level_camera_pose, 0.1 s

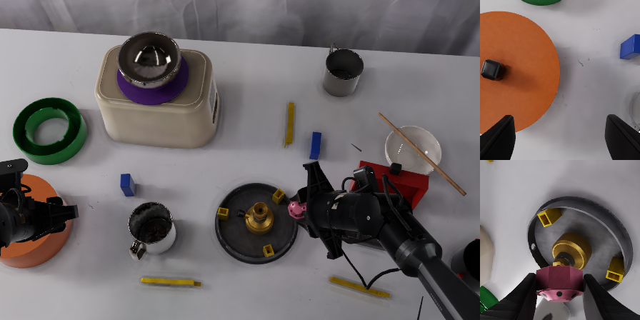R 110 848 313, -41 85 34, 26 47 -84, 35. L -337 794 280, -7 92 40, 99 0 17, 67. Camera 981, 0 90 44, 100 0 0
R528712328459585534526547416035 L416699320493592540599500517067

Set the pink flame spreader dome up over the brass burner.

R522713329451583525512535407000 L416699320493592540599500517068
